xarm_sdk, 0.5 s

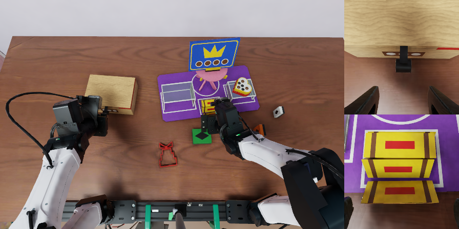R 340 -140 39, 62 7 -78, 11 -99 -1, 94. L 309 285 114, 60 -4 -80, -8 -100 0, 45. Camera 67 36 793, 35 -1 -94, 0 -100 1
right.set_servo_cartesian([339.7, -140.4, 38.6, -179.5, -38.9, 6.0])
right.set_gripper_position(837)
left.set_servo_cartesian([308.6, 284.5, 113.6, -179.8, -37.3, -4.5])
left.set_gripper_position(403)

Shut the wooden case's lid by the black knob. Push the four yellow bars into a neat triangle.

right.set_servo_cartesian([340.9, -138.0, 44.5, -179.2, -40.0, 6.3])
right.set_gripper_position(839)
left.set_servo_cartesian([308.6, 284.5, 113.7, -179.8, -37.4, -4.5])
left.set_gripper_position(411)
